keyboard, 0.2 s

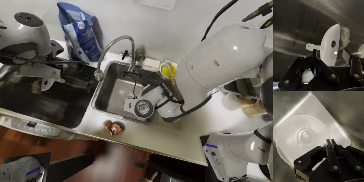R 76 769 220, 6 95 30, 59 21 -78, 7. L -431 614 333, -33 94 -7, -93 -34 -12, 70. Camera 885, 6 92 39, 100 -6 0

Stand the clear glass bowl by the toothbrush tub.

R> d6 r28 w1 i2 e2 x7 L> x1
